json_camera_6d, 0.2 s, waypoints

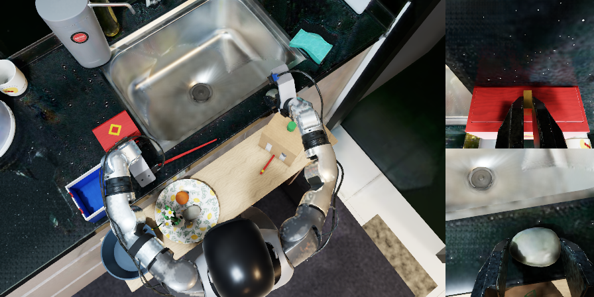R 155 -165 1157, -34 -40 85, 89 -43 15, 46. L -282 -7 1095, -28 -11 95, -82 54 -18, 7. Camera 1070, 0 -30 -95
{"right": {"position": [0.155, -0.165, 1.157], "rotation": [-0.303, -0.807, -0.507, 0.890, -0.430, 0.152], "gripper": 0.046}, "left": {"position": [-0.282, -0.007, 1.095], "rotation": [0.496, 0.834, 0.242, -0.821, 0.541, -0.182], "gripper": 0.007}}

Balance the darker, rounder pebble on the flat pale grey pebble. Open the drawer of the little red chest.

{"right": {"position": [0.154, -0.172, 1.150], "rotation": [-0.300, -0.791, -0.534, 0.889, -0.435, 0.144], "gripper": 0.000}, "left": {"position": [-0.282, -0.008, 1.095], "rotation": [0.496, 0.834, 0.241, -0.821, 0.541, -0.181], "gripper": 0.000}}
